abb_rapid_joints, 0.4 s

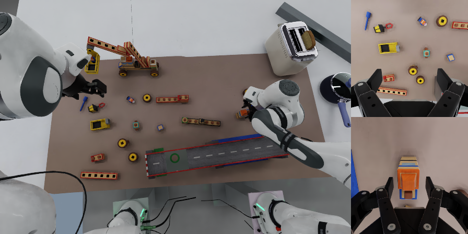R joints 0 6 13 -124 0 130 -84, 535 -268 68, 0 1 -100, 99 16 0, 58. L joints 0 -1 -2 -86 1 87 -1, 549 434 371, 2 3 -100, 5 -100 -2, 87. Camera 324 140 934, 23 -2 -97, -5 -100 1
T_ROB_R: MoveAbsJ [-0.3,6.2,13.3,-123.8,-0.5,130.4,-84.0], vmax, fine, tool0;
T_ROB_R: g_MoveTo 57.5;
T_ROB_L: MoveAbsJ [-0.1,-0.7,-2.3,-86.1,1.3,86.9,-1.4], vmax, fine, tool0;
T_ROB_L: g_MoveTo 87.2;

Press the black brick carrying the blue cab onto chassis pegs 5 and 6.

T_ROB_R: MoveAbsJ [0.0,7.5,13.1,-124.7,-1.8,132.5,-82.9], vmax, fine, tool0;
T_ROB_R: g_MoveTo 57.9;
